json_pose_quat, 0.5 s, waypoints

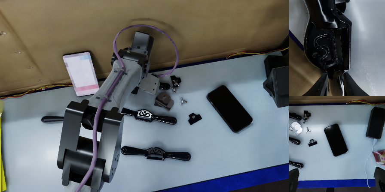R 276 -276 318, 47 -1 -88, -1 -100 1, 90. L 506 30 17, 37 12 -92, -85 44 -28, 18. Camera 112 50 739, 41 -8 -91, -19 -98 0
{"right": {"position": [0.276, -0.276, 0.318], "rotation": [0.005, 0.970, -0.003, 0.243], "gripper": 0.090}, "left": {"position": [0.506, 0.030, 0.017], "rotation": [0.192, -0.526, 0.827, -0.049], "gripper": 0.018}}

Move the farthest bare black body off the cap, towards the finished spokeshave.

{"left": {"position": [0.480, 0.034, 0.076], "rotation": [0.188, -0.530, 0.826, -0.042], "gripper": 0.004}}
